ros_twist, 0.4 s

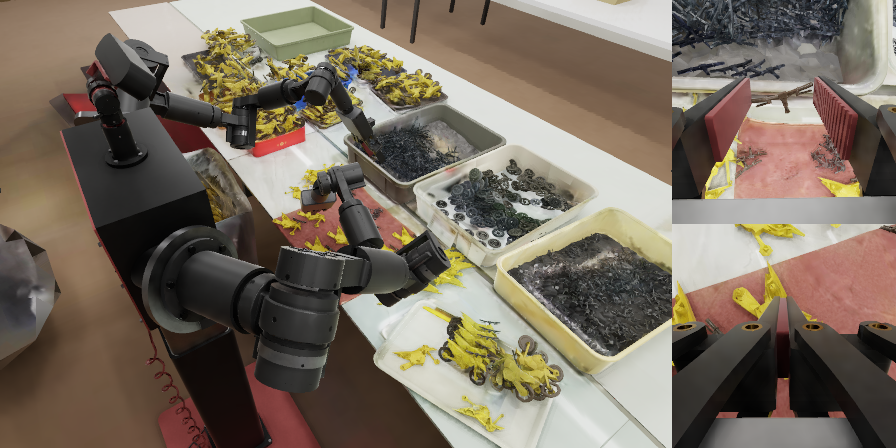R 401 194 38, 23 57 -79, 93 -37 0, 0. L 650 202 154, 48 -8 -87, 3 -99 11, 50. Camera -104 -704 956, 40 61 -69, 84 -55 1

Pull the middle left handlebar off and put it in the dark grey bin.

right_twist: {linear: {x: 0.000, y: 0.000, z: 0.000}, angular: {x: 0.00, y: 0.00, z: 0.00}}
right_gripper: {position: 0.000}
left_twist: {linear: {x: 0.287, y: 0.066, z: -0.065}, angular: {x: 0.03, y: -0.40, z: -0.11}}
left_gripper: {position: 0.038}
